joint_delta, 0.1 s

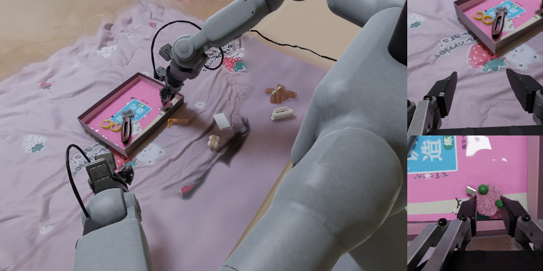R joints 22 66 -85 76 143 -17 48, 613 -79 24, 34 1 -94, 0 -100 -1, 29. L joints -45 -5 110 -114 -77 8 -1, 478 281 139, 64 -37 -67, -50 -86 0, 60. Camera 18 476 858, 37 -49 -79, -79 -61 0

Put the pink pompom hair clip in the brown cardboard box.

R498503498496498501502487 L500500500500500500500501
